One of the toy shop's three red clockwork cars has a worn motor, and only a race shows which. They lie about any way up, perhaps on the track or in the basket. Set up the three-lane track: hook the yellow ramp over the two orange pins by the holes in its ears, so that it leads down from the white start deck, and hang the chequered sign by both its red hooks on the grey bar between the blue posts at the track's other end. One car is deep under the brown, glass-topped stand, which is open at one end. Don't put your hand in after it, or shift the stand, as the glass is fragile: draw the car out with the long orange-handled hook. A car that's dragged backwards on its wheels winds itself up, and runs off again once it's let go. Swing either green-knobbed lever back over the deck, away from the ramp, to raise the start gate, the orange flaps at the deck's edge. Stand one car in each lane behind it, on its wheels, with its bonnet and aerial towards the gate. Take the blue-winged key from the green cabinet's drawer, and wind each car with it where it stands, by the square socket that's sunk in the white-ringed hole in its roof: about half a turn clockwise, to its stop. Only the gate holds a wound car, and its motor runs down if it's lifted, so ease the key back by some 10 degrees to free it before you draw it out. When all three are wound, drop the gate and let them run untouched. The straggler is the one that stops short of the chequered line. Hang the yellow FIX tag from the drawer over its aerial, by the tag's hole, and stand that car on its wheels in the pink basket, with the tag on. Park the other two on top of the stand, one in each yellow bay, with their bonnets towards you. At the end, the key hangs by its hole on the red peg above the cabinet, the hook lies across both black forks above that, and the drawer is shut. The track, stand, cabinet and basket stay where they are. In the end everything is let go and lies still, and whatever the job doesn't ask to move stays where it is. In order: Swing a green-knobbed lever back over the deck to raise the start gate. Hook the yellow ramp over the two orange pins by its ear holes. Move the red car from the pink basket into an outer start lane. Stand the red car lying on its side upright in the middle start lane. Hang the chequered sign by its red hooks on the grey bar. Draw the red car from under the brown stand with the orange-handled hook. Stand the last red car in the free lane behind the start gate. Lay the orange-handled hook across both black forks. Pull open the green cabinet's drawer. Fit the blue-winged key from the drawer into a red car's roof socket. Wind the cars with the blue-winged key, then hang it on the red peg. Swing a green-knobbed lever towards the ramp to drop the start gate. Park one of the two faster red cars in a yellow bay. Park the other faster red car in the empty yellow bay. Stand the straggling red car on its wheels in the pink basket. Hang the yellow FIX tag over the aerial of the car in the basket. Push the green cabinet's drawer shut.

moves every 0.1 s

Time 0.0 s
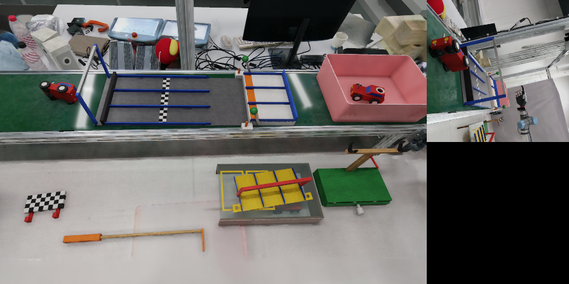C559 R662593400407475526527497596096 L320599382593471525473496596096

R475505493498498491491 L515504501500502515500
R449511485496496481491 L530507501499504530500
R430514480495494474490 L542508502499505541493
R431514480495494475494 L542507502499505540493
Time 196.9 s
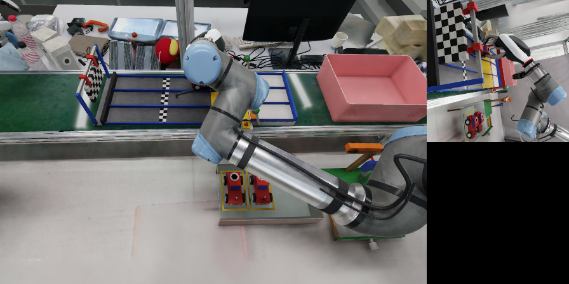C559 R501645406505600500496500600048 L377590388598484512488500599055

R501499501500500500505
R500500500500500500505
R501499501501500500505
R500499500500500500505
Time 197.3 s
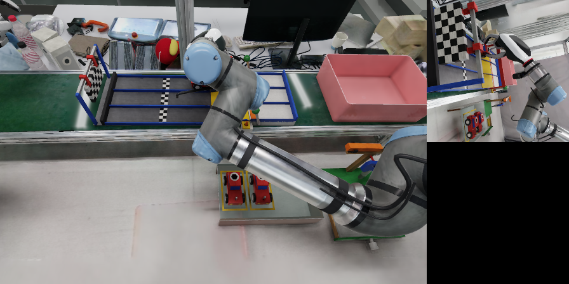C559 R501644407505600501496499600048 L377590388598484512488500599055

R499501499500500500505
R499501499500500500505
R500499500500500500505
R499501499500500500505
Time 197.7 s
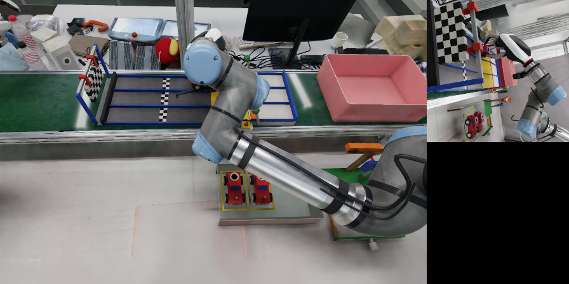C559 R501644406505600501496500600048 L377590388598484512488500599055

R500501499500500500505
R500499500500500500505
R499500500500499500505
R500500500500500500505
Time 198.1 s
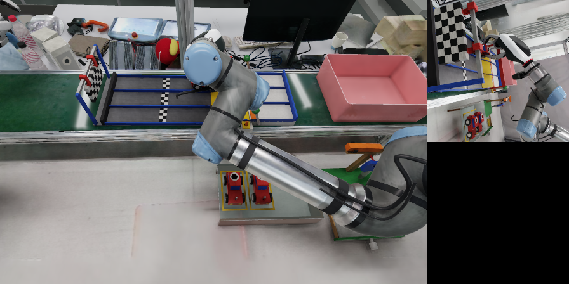C559 R501645406505600500495500600048 L377590388598484512488500599055

R501499501500500500505
R501501500500500500505
R500500500500500500505
R501499501500500500460
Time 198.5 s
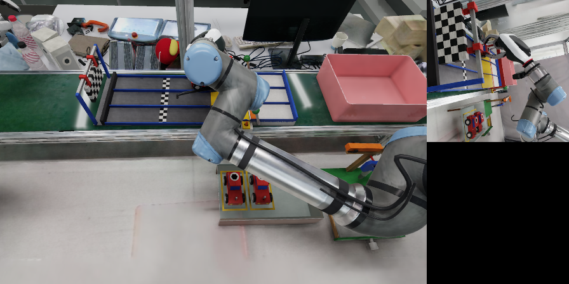C559 R501645406505600501495499600043 L377590388598484512488500599055

R501500500500500500460
R500500500500500500471
R500500500500500500470
R500500500500500500470
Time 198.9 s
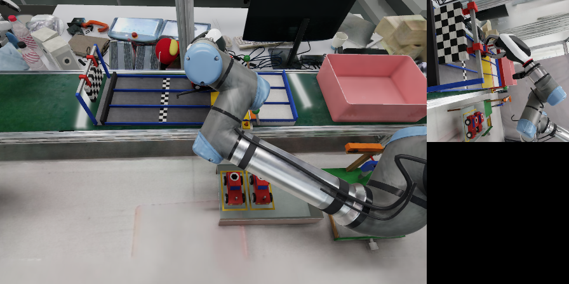C559 R501645406505600501496500600037 L377590388598484512488500599055

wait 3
R497484500
R495469500
R496452501498501500490
R500446503496501500490
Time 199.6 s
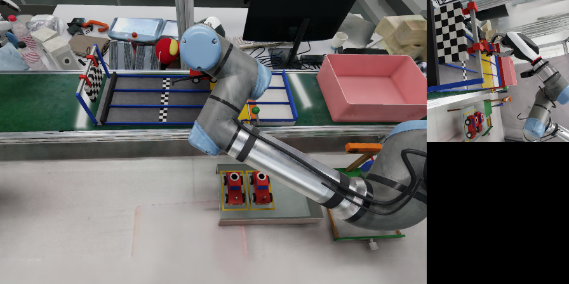C559 R500634406505600499496501600038 L377590388598484512488500599055

R508439505492502501490
R515437506491503501490
R530448504493506501490
R540461501496507500490
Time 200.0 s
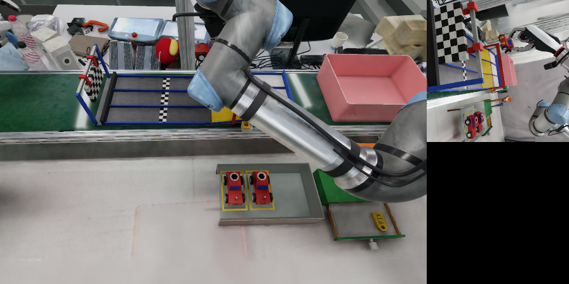C559 R505615408504599490500510599038 L377590388598484512488500599055

R554479497500510500490
R562489496501512500490
R569499494504514500490
R572501494504514499490
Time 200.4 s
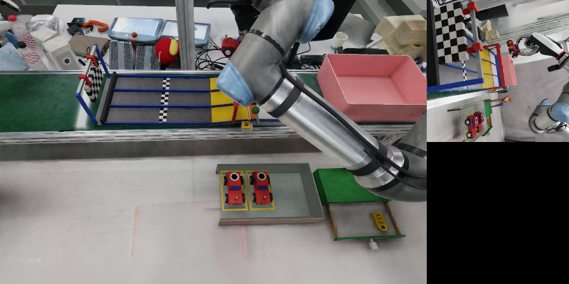C559 R529609406503600491516508598038 L377590388598484512488500599055

R574503493505514499490
R574503493504514499490
R574503492505514499490
R574503492505514499490
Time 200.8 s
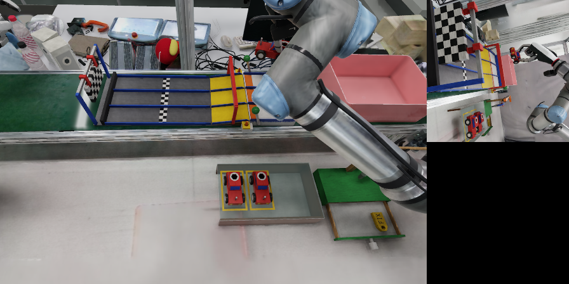C559 R556610403503600497533502594038 L377590388598484512488500599055

R574503492505514499490
R574503493504514500490
R574503493504514500490
R574503493505514500490
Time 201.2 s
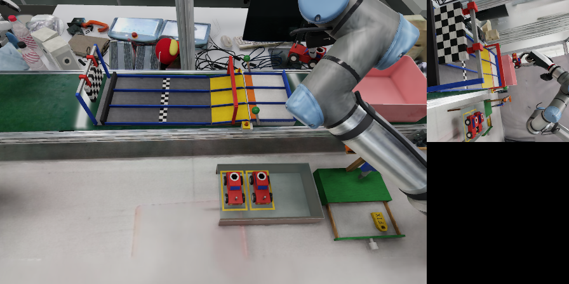C559 R583612401503600502549497587038 L377590388598484512488500599055

R574503492505514499490
R574503492505514499490
R573505492504514499490
R572507492503514500490
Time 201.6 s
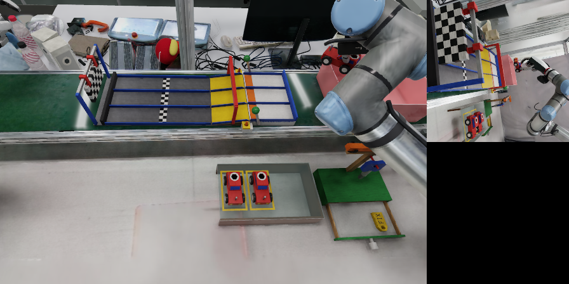C559 R609613398505600507563492577038 L377590388598484512488500599055

R570512493502514500490
R569516494501514501490
R566526495498514502490
R565533495496514504490
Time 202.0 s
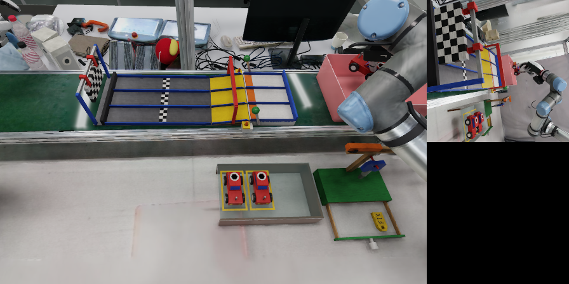C559 R634620396504600506576493565038 L377590388598484512488500599055

R556540496495512504490
R549543497496511504490
R530548498497507503490
R516550499498504502490
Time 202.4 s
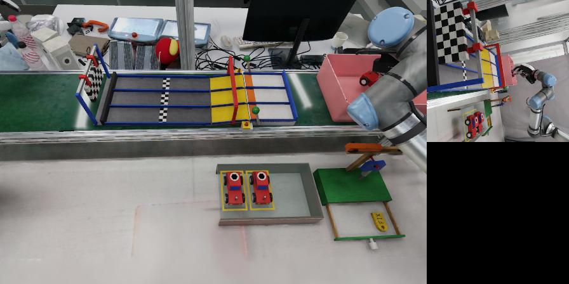C559 R649636395500600501583499555038 L377590388598484512488500599055

R504533499
R501515499
hold
hold
R500503500500499500490
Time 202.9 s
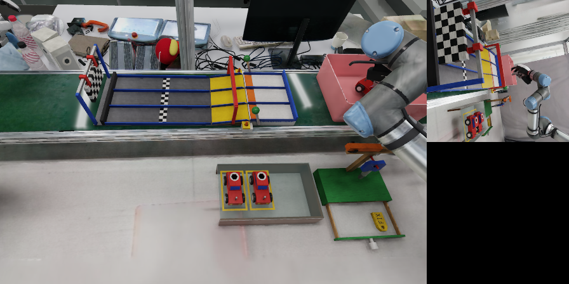C559 R650642395500600500584500555038 L377590388598484512488500599055

R499505500500497500490
R499508500
R499510500
R500507500
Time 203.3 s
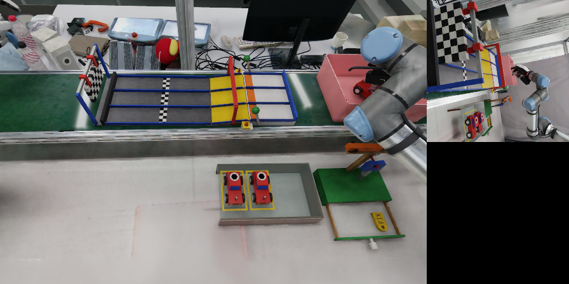C559 R649645395500600500582500557038 L377590388598484512488500599055

R501503500
hold
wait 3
R500500501500500500525
R500500501500500500525
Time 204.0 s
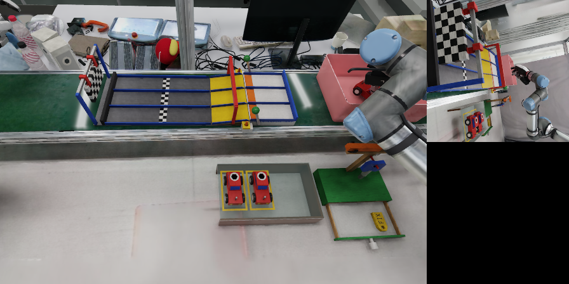C559 R649645395500600500582500557040 L377590388598484512488500599055

R500500500500500500521
R500500500500500500507
R500500500500500500505
R500500500500500500505
R500500500500500500505
R500500500500500500505
R500500500500500500505
R500500500500500500505
R500500500500500500505
R500487500500500500505
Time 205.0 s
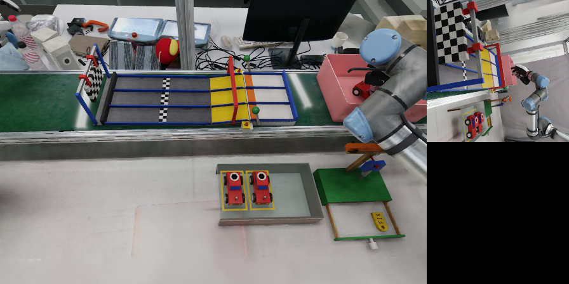C559 R649645395500600500582500557044 L377590388598484512488500599055

R500475500500500500505
R499457500500500500505
R499449500500500501505
R499445496500501501505
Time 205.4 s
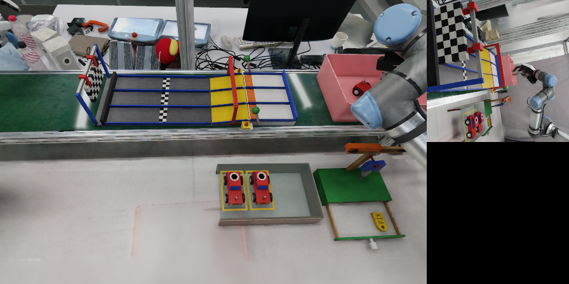C559 R650630395500600500582500557044 L377590388598484512488500599055

R499449491500502500505
R499468467499505499505
R500485447498509499505
R502498431498511500505
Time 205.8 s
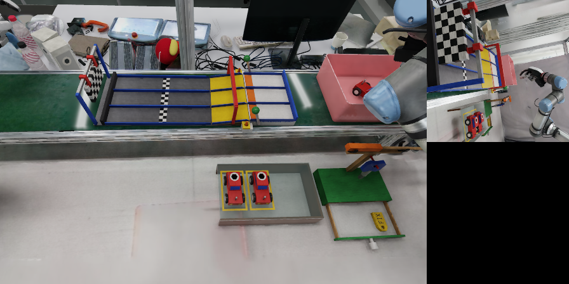C559 R650619381500600499587500550044 L377590388598484512488500599055

R501501429498512500505
R501506429498512500505
R501511431498512499505
R501520436498510499500
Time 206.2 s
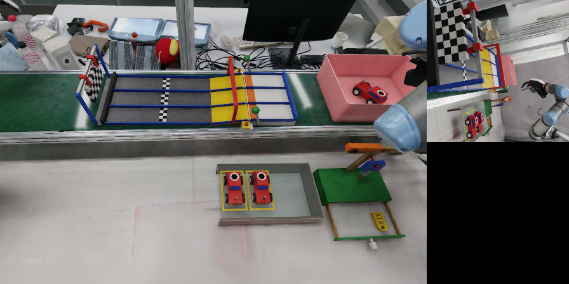C559 R651621356501600497593501536044 L377590388598484512488500599055

R500526440498510499500
R500537446498509500500
R500543449498509500500
R501553453498507500496
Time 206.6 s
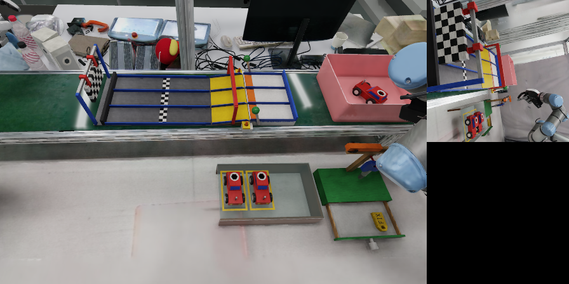C559 R651634336501600494597501525044 L377590388598484512488500599055

R500557455498507500500
R500538472499504500500
R499516488
hold
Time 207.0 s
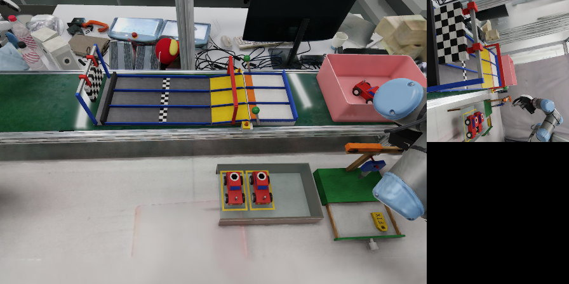C559 R652646327501600493598501520044 L377590388598484512488500599055

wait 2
R500523484499503500500
R500545469499505500500
R501561458499507499500
R501560458499507499500
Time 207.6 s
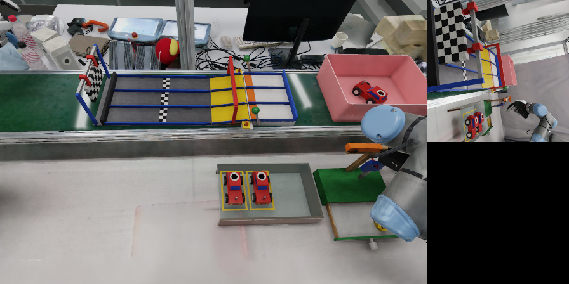C559 R652661316501600492599501514045 L377590388598484512488500599055

R502560458498508499500
R502560458498508500500
R501559461499507500500
R501559464499506500500
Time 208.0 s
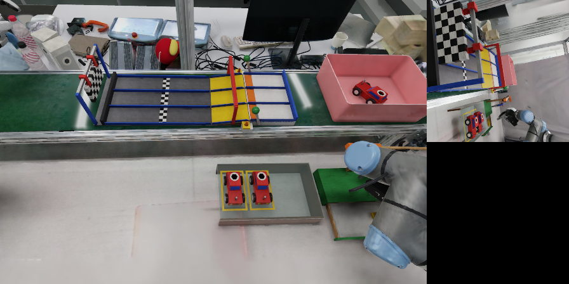C559 R652683302500600490600500505045 L377590388598484512488500599055

R501555477499504500500
R501552488
R500536497
R500523498
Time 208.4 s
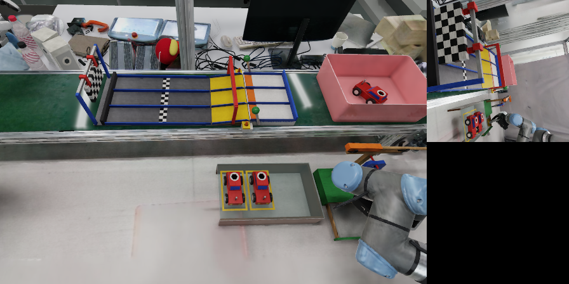C559 R652700297500599490600500503045 L377590388598484512488500599055

R500511500
R500510500
R500506500
R499503500
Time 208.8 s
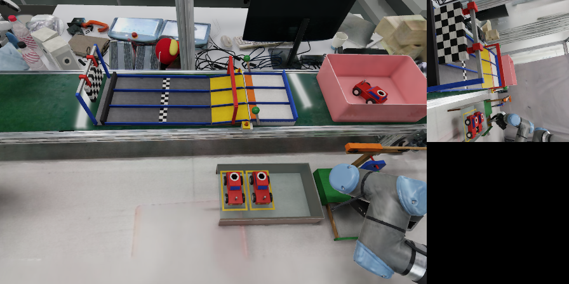C559 R652702297500599490600500503045 L377590388598484512488500599055

hold
hold
hold
hold
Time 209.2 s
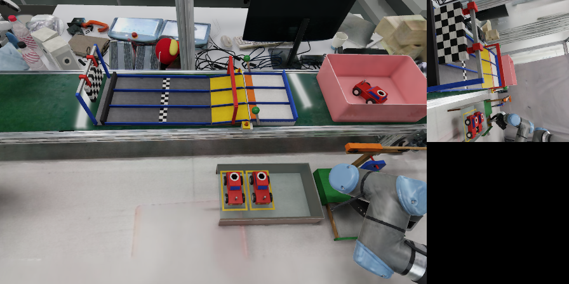C559 R652703297500599490600501503045 L377590388598484512488500599055

R500500499500500500487
R500500500500500500487
R500501500
R500502500
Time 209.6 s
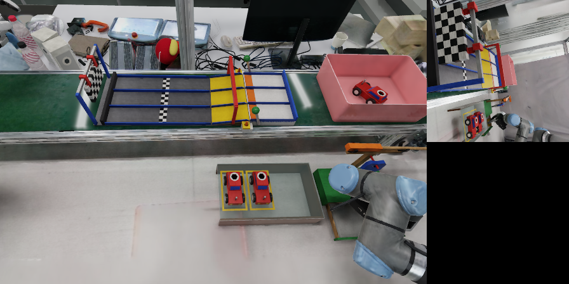C559 R652703297500599490600501503034 L377590388598484512488500599055

R500502500500500500469
R500501500500500500469
R500501500500500500475
R500501500500500500475
R500501500500500500475
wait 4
R500485500
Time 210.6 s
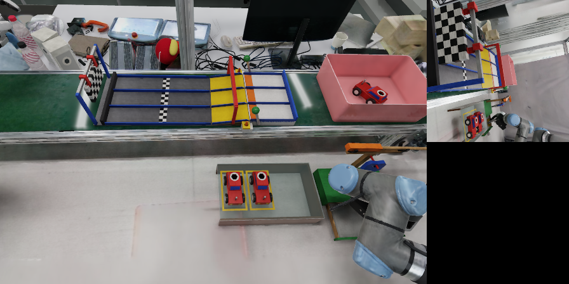C559 R652703297500599490600500503033 L377590388598484512488500599055

R500470500
R500455506500496499490
R500452512500493498490
R499446524500486498490
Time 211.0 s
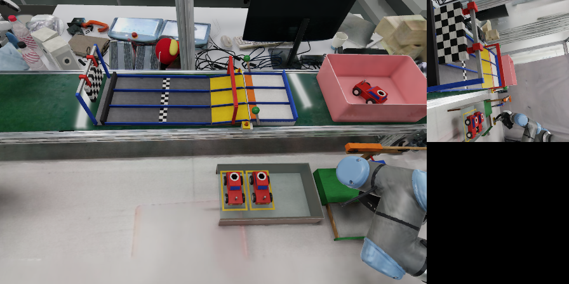C559 R652690299501599489600499507033 L377590388598484512488500599055

R498442532501482497490
R497439538501478497490
R497438539501478496490
R496438540500478497490
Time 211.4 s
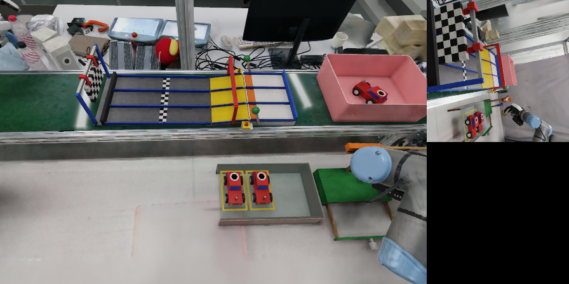C559 R651665313508599491594495535033 L377590388598484512488500599055

R497439540500478497490
R495442542500476498490
R495445544501475499490
R493449548501473501490
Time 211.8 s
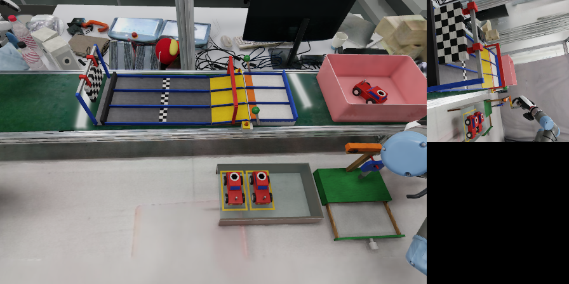C559 R649647327512599494581493558033 L377590388598484512488500599055

R492452551500471503490
R489458555499469505490
R488461558499467506490
R488467561498466507490
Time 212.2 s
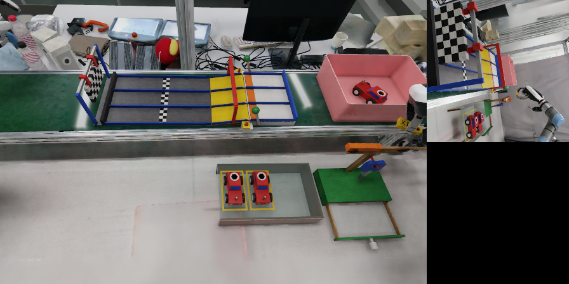C559 R644629350507600498548498588033 L377590388598484512488500599055

R488469562498465506490
R488476564498465505490
R488479565500464503490
R490488567501464500490
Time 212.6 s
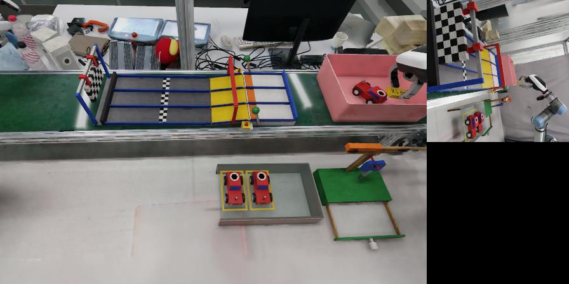C559 R640622370502600498510502599033 L377590388598484512488500599055

R491493568502463497490
R492502567503464495490
R494506564503465494490
R495519547503475495490
